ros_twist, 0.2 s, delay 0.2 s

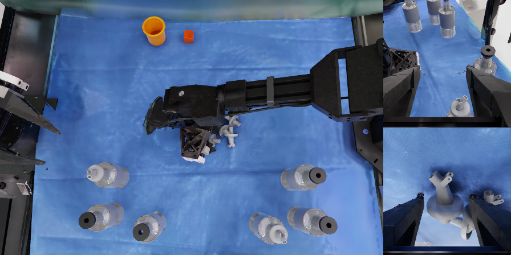R -11 -25 15, -17 -39 -90, 97 -25 -7, 42. L -75 236 298, -32 -89 -33, -93 36 -6, 42. Camera -142 5 680, 24 4 -97, 1 -100 -4

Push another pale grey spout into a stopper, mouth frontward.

right_twist: {linear: {x: 0.004, y: 0.008, z: -0.003}, angular: {x: 0.00, y: 0.00, z: 0.00}}
right_gripper: {position: 0.043}
left_twist: {linear: {x: 0.000, y: 0.000, z: 0.000}, angular: {x: 0.00, y: 0.00, z: 0.00}}
left_gripper: {position: 0.043}
